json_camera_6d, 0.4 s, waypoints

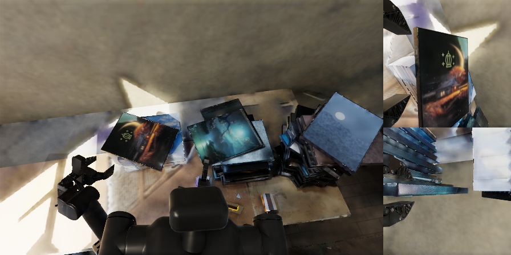R 81 179 1193, 17 -87 47, 0 -48 -88, 39. L -427 169 1107, 33 -34 88, 91 36 -21, 103. Camera 1349, 1 -48 -88
{"right": {"position": [0.081, 0.179, 1.193], "rotation": [-0.986, -0.148, 0.078, 0.002, -0.477, -0.879], "gripper": 0.039}, "left": {"position": [-0.427, 0.169, 1.107], "rotation": [0.246, -0.869, -0.429, 0.910, 0.359, -0.206], "gripper": 0.103}}

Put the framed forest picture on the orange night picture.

{"right": {"position": [0.086, 0.182, 1.193], "rotation": [-0.985, -0.151, 0.081, 0.002, -0.482, -0.876], "gripper": 0.040}, "left": {"position": [-0.427, 0.169, 1.107], "rotation": [0.246, -0.869, -0.429, 0.910, 0.359, -0.206], "gripper": 0.103}}
